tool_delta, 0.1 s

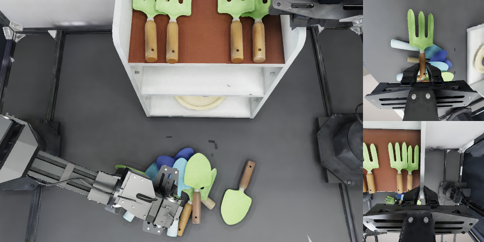R 192 395 303, 1 94 34, 100 0 -3, 11. L -70 728 43, -15 97 22, 29 -17 94, 20. Camera 791, -2 95 31, 100 2 0

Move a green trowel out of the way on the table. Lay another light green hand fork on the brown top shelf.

R500500500500500500489 L501504472500497501480
